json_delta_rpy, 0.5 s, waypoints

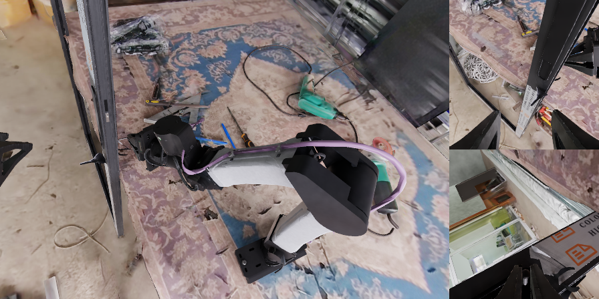R 370 17 148, 74 53 -42, -52 4 -85, 6. L 310 198 297, 60 -56 -57, -68 -74 2, 38. Camera 22 23 675, 40 -36 -84, -38 -90 20

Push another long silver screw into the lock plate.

{"right": {"position": {"x": 0.4, "y": 7.6, "z": 1.2}, "rotation": {"roll": 0.6, "pitch": -0.2, "yaw": 0.6}, "grip": 0.00}, "left": {"position": {"x": 0.0, "y": 0.2, "z": 0.0}, "grip": 0.42}}
